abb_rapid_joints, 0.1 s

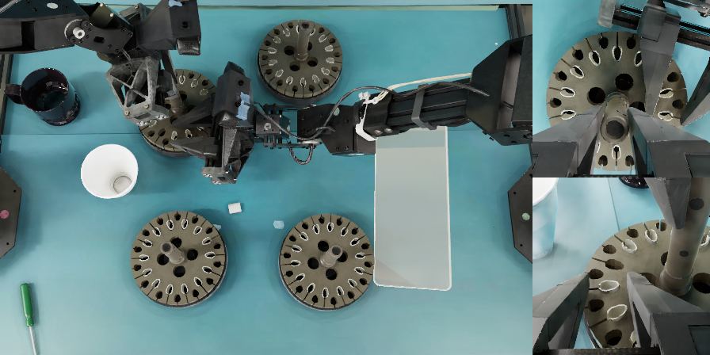R joints -15 37 13 -19 -31 16, 127 131 50, 9 93 -35, 99 -11 -5, 25. L joints 33 -3 34 -16 37 35, 176 132 112, 7 -40 -91, -99 -15 0, 16. Camera -157 6 797, 28 -1 -96, 0 -100 1
T_ROB_R: MoveAbsJ [-14.9,36.7,13.4,-18.8,-30.6,16.4], vmax, fine, tool0;
T_ROB_R: g_MoveTo 25.3;
T_ROB_L: MoveAbsJ [32.8,-3.1,34.5,-16.3,37.3,35.0], vmax, fine, tool0;
T_ROB_L: g_MoveTo 15.7;

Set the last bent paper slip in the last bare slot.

T_ROB_R: MoveAbsJ [-14.2,33.1,15.2,-18.1,-25.1,25.3], vmax, fine, tool0;
T_ROB_R: g_MoveTo 26.4;
T_ROB_L: g_MoveTo 0.0;
